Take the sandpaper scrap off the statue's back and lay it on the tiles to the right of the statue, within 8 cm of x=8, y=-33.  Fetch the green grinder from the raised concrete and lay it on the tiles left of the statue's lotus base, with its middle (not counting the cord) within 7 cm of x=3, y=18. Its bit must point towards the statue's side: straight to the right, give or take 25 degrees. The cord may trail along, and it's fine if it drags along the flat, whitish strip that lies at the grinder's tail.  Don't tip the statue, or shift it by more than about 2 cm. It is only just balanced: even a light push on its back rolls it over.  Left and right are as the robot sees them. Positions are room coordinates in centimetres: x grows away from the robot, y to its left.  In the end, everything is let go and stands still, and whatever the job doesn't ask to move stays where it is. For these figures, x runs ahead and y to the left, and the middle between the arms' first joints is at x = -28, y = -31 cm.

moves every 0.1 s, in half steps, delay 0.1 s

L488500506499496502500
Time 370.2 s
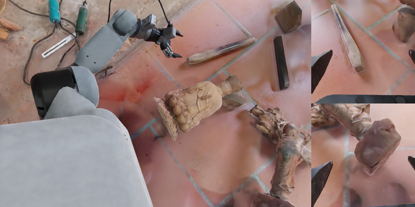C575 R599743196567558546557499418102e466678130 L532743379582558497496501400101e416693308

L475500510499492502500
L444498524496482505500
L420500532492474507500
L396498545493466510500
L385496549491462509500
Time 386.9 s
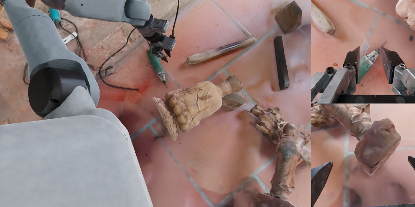C575 R599743196567558546557499418102e466678130 L516744363542589483463500407028e410631361

L575470396498456499500
L575480396498458499500e549540517
L575482396498460499500e576534530
L559488420504466502500
L553490423502470501500
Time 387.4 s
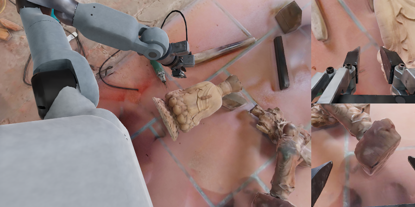C575 R599743196567558546557499418102e466678130 L533739343544590502505500400028e416642361

L538490440498482499500e547554498
L525492463498492499500e533526500
L511496486
L505498489
L500500496
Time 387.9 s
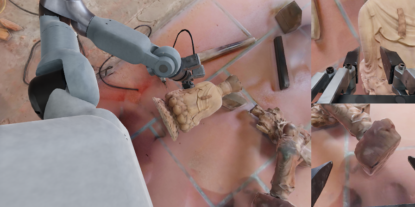C575 R599743196567558546557499418102e466678130 L540738334543590508518500402028e426653361

L500500496
L500500496
L500500496
L498500495
L498500495
L500500496
L499502497
L499500497
L497500496
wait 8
L506502492
L514502485500498500500
L528504465498496499500
L539504452498494499500e554548490
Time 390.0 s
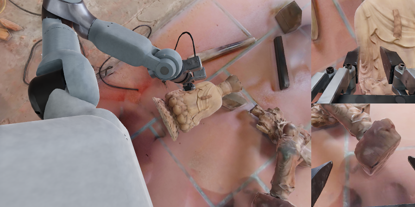C575 R599743196567558546557499418102e466678130 L542738330543590509519500402028e429657360

L541506447498494499500e563542493
L541504456503496499500
L530504466
L519502478498498499500e535502506
L509502495e523486513
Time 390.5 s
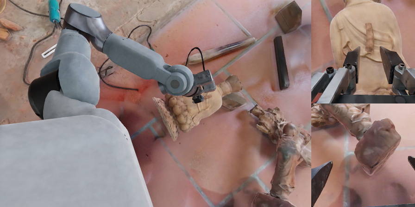C575 R599743196567558546557499418102e466678130 L549739320543590510523500403028e438667357

L505500503
L502502501
hold
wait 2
L509512504505500503500
L515520505510500503500
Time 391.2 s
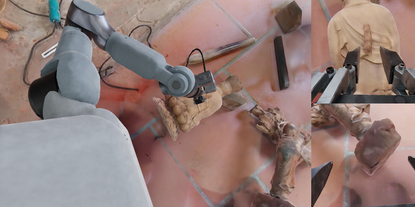C575 R599743196567558546557499418102e466678130 L551740320542590511523501403028e442665358

L516522503510500503500
L512520503508498502500e540492510
L512516503508498502500e541480517
L507512508508500502500
L505508503
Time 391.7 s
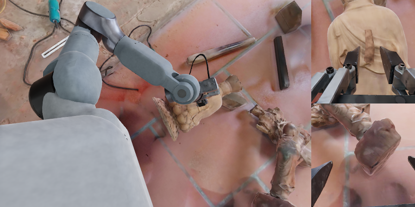C575 R599743196567558546557499418102e466678130 L554744321541589518524509403028e449666358

L504510502e519484511
L504512502e522478515
L502512505
L499508502
hold
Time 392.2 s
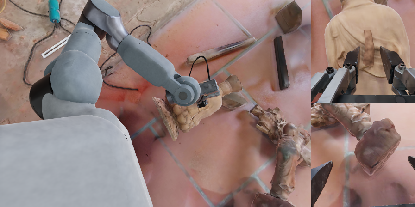C575 R599743196567558546557499418102e466678130 L554747321541589519524509403028e451664360

hold
hold
L502500501500500500478
L500500500500500500478
L500500500502500501486
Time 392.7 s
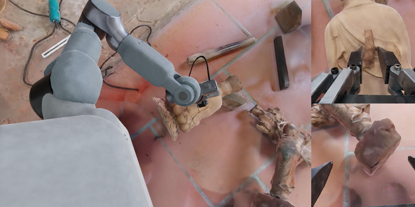C575 R599743196567558546557499418102e466678130 L554747321541589519524509403012e451664360

L500500500500502500495
L503500499500502500495
L501498503500500500495
hold
hold
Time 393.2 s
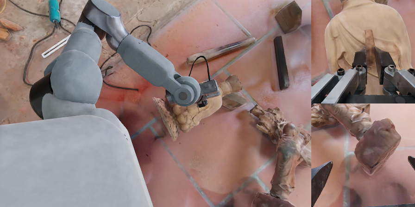C575 R599743196567558546557499418102e466678130 L554747321541589519524509403012e452664360

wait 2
L500492500
L500484500
L503464499
L504448497e517468519
L507446468e536480513
L506452441
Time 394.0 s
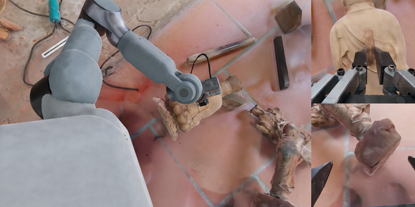C575 R599743196567558546557499418102e466678130 L554739320540589520525510404012e455663360

L507480394
L510502378496504498490
L505516365493506501490e576548452
L503520370493504501490e577542451
L509524376
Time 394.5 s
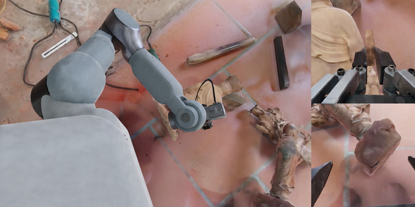C575 R599743196567558546557499418102e466678130 L556738291541590515523506403012e469673351

L506534376496504498490
L501560387496504500490
L499582402495502502490
L497606428496502503490
L495622451497502501490
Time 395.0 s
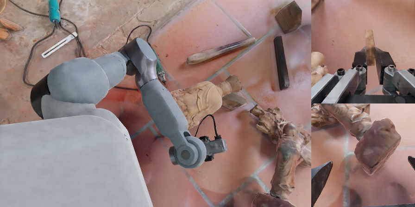C575 R599743196567558546557499418102e466678130 L558750265544589510521501402011e480683336

L492632480
L490632493498502504490
L494622504
L494612508e481526466
L494594504e482526463
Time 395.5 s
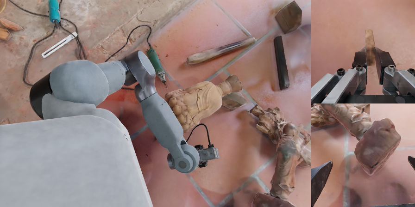C575 R599743196567558546557499418102e466678130 L559782260544589507519499402011e478689328

L489584504
L497564505
L496554503
L496536500
L496524500
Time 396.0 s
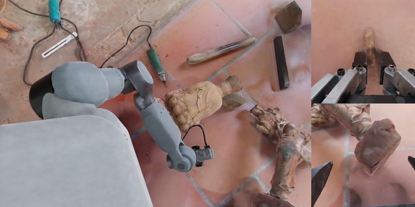C575 R599743196567558546557499418102e466678130 L558797261543590508519500402011e476693322

L496510498
L497504496
L497502496
L497502496
L497502496
L497502496
L497500496
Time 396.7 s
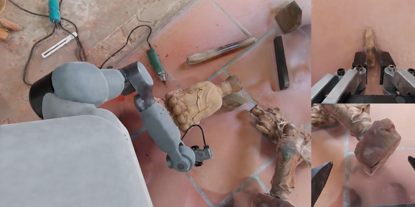C575 R599743196567558546557499418102e466678130 L558798261543590508519500402011e476693322

hold
hold
hold
L501500498500500500534
L501500498500500500534
L501500498500500500528
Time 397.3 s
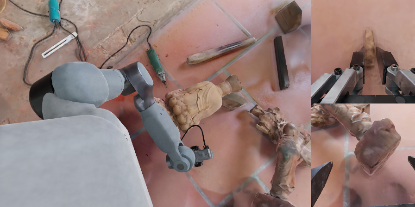C575 R599743196567558546557499418102e466678130 L558798261543590508519500402035e476693322

L499500502500500500510
L499488502
L499476502
L500444500
L504416500
